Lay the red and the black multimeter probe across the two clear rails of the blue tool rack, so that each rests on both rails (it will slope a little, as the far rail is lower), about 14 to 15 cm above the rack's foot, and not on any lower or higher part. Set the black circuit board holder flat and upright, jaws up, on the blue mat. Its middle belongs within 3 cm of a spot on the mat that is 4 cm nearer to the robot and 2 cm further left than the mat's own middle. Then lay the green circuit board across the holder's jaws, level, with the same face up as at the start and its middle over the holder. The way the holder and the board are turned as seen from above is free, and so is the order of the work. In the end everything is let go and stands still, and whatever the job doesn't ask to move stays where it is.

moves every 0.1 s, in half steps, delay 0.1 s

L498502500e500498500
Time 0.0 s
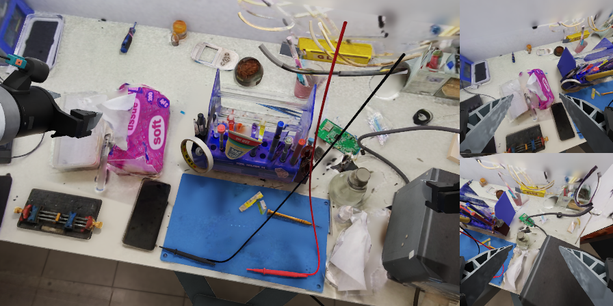C567 R586635294498583556600499506082e606578182 L437633327523581555590503458083e376577229

L496504501500500502500e502494500
L492508501501500506500e502488500
L488512504501502508500e504484501
L486518504501502510500e504478501
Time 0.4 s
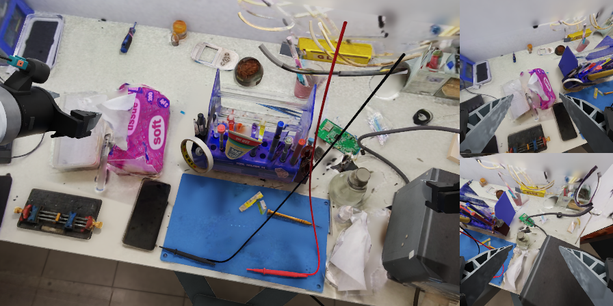C567 R586635294498583556600499506082e606578182 L436634327521581555590506457083e377575229

L482520502502504512500e506472503
L484524500502506516500e509466507
L486528500502508518500e512462513
L492532499500514518500e512460519
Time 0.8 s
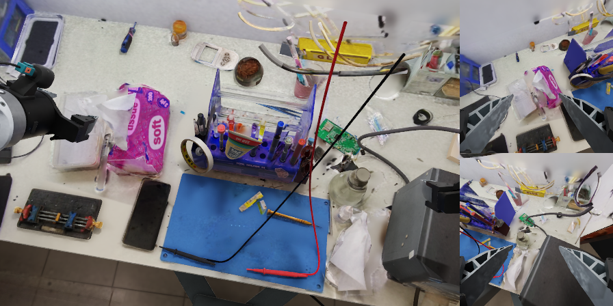C567 R586635294498583556600499506082e606578182 L433638329515581557587516454083e378570230

L496536497498516518500e515458524
L501540496499520520500e518458532
L511546491497526521500e521458540
L522550483494530519500e524460545
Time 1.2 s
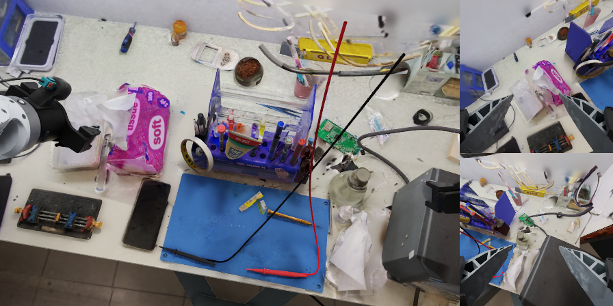C567 R586635294498583556600499506082e606578182 L433644329512582556577528443083e381562236

L531556478492534519500e527464553
L541562473490538517500e528470561
L549566461490540513500e531478565
L556570450487544510500e531484567
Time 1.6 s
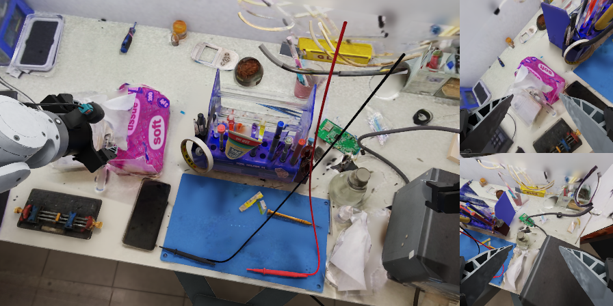C567 R586635294498583556600499506082e606578182 L440655325515586549556534424083e387555247

L565574439483546508500e534492572
L568574431483546506500e534500576
L570572418480548503500e534508572
L569570408478546499500e533516570
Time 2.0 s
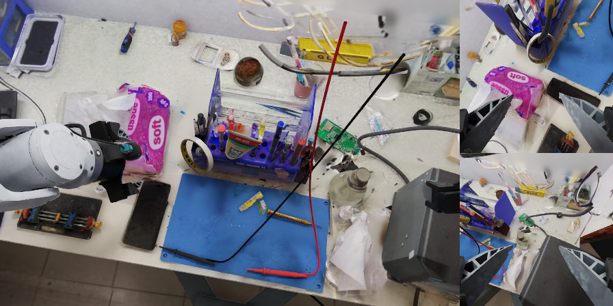C567 R586635294498583556600499506082e606578182 L454669313525591534526528407083e393554261

L566564405479544497500e531522567
L562556399479542497500e530528561
L555548398477540495500e527530555
L550540403479536493500e524532547
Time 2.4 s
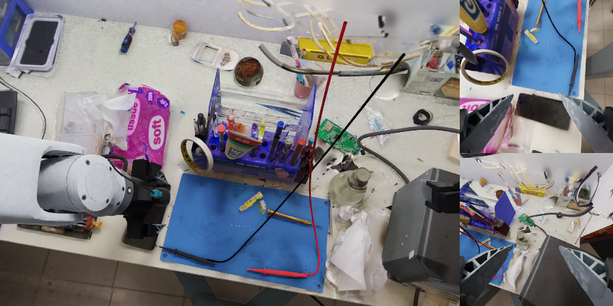C567 R586635294498583556600499506082e606578182 L467681294535593511495514401083e399559273

L543532412483530492500e521532540
L536522421485526492500e518528532
L528516432485520494500e515524526
L520510451489514495500e510518519
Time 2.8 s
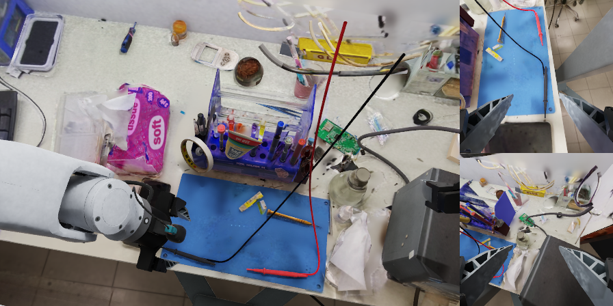C567 R586635294498583556600499506082e606578182 L476686278540591493475503403083e403564281

L512506470494510497500e507510511
L504502487e503504506
hold
hold
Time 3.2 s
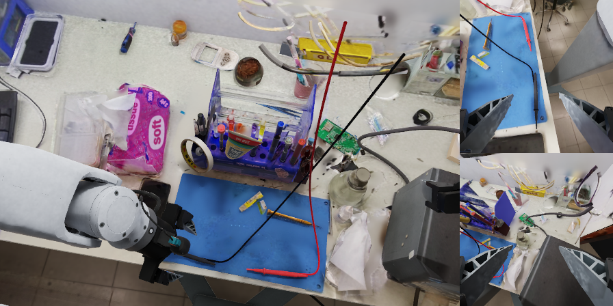C567 R586635294498583556600499506082e606578182 L478688273541590487469500405083e404567283

hold
hold
L500508498500500500461
L500516500500500500461
L500520500500500500475
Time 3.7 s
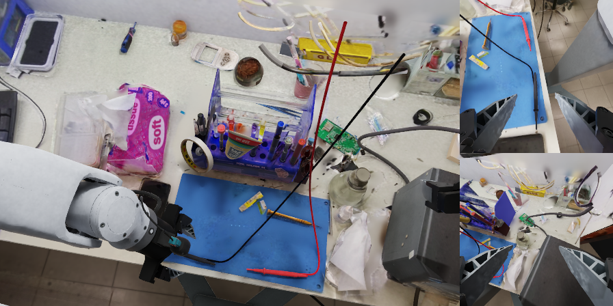C567 R586635294498583556600499506082e606578182 L478689272541590486469500405059e405567284

L500518500500500500494
L500516500
L502512502
L502512502500500500485
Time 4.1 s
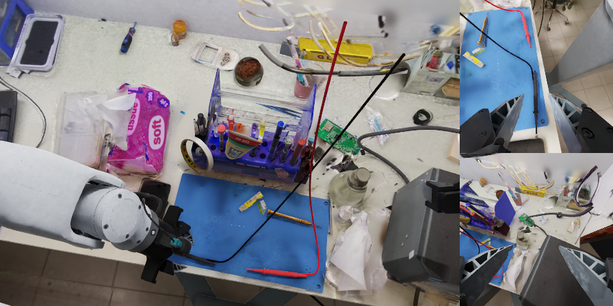C567 R586635294498583556600499506082e606578182 L478692273541590486469500405044e406570286

L500512500502498500485
L500510500502498500492
L498510498
L498510500
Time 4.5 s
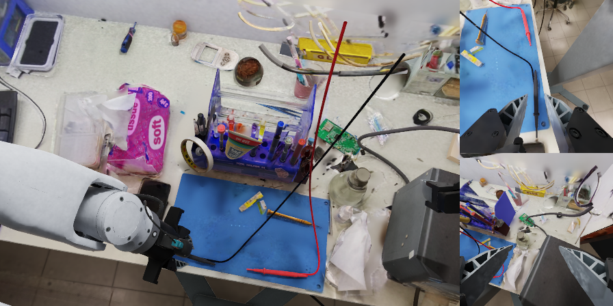C567 R586635294498583556600499506082e606578182 L478694273542590487470500405030e407572287

L500508500
L502508500
L500508502
L500506502
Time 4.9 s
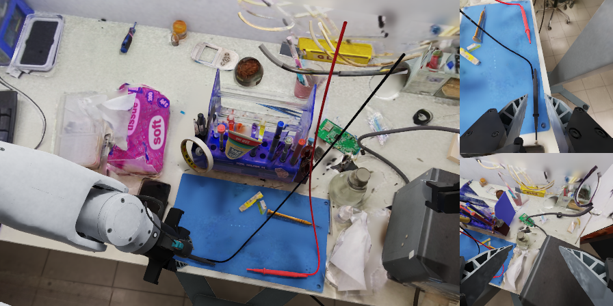C567 R586635294498583556600499506082e606578182 L478696273542590487470500405030e407573288

L500508502
L500508500
L500508500
L502508500
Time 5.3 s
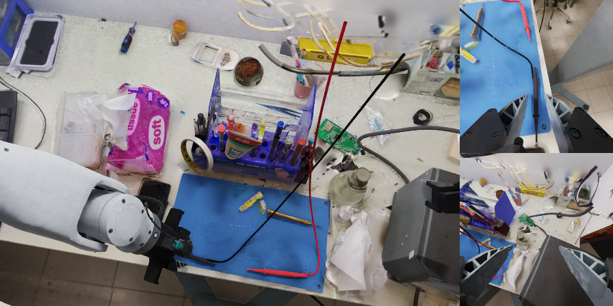C567 R586635294498583556600499506082e606578182 L478697273541590487470500405030e408574288

L502508502
hold
hold
hold
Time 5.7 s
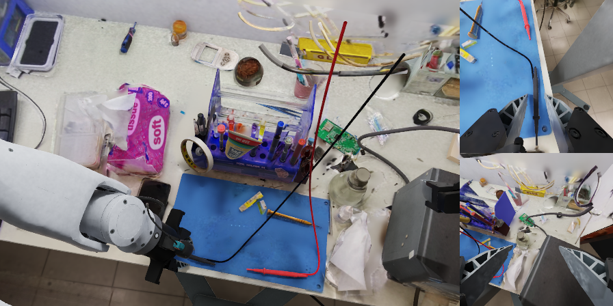C567 R586635294498583556600499506082e606578182 L478698273541590487470500405029e408575289

hold
L500500500500500500478
L500500500500500500478
L498500498498500500491
hold
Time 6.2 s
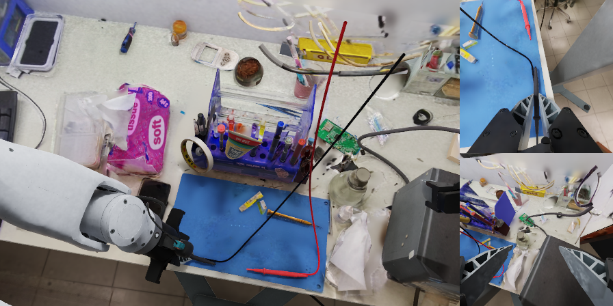C567 R586635294498583556600499506082e606578182 L478698273542590487470501405009e408575289

hold
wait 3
L500494500
L500488500
L500478498
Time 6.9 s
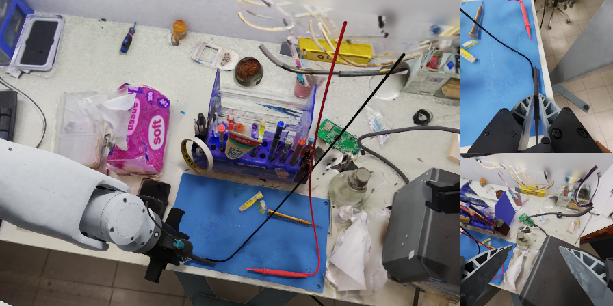C567 R586635294498583556600499506082e606578182 L478698273542590487470500405009e408574289

L500472500
L502478502
L500480502
L500478498
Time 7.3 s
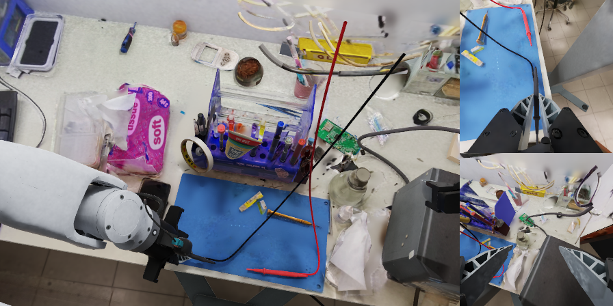C567 R586635294498583556600499506082e606578182 L478694273542590487470500405009e407571287

L500486500
L500496500
hold
hold
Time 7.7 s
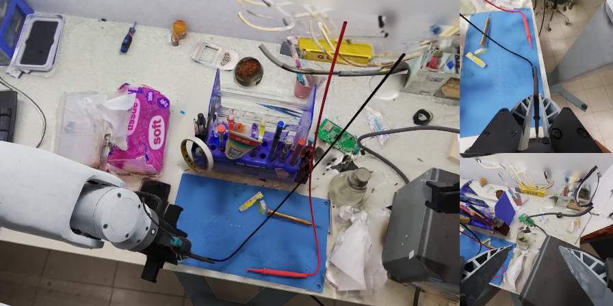C567 R586635294498583556600499506082e606578182 L478691273542590487470500405009e405569285

hold
L497496510502498502500e495496495
L489484538506490503500e479490479
L481464571511476505500e458482455
L474444596513466504500e441482435
L475426606512460498500e431492418
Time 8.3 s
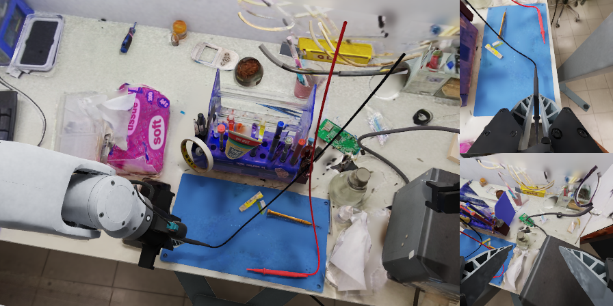C567 R586635294498583556600499506082e606578182 L475688280539592494478502402009e401567281

L481410603509456493500e428508409
L489398590506456487500e430526408
L505392572503460479500e438544413
L519392552499468474500e450560428
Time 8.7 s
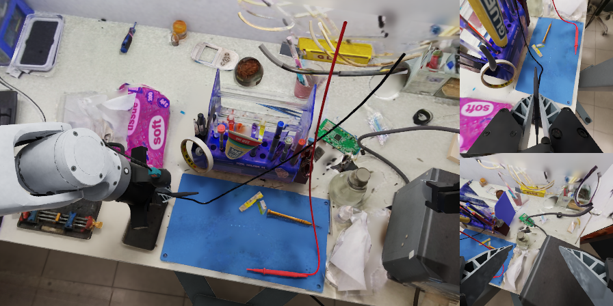C567 R586635294498583556600499506082e606578182 L470668300542590511512506401009e386570262

L529396535496476472500e463566444
L531408522497484474500e475564461
L528428513499490478500e485552476
L519452508500494486500e492532487
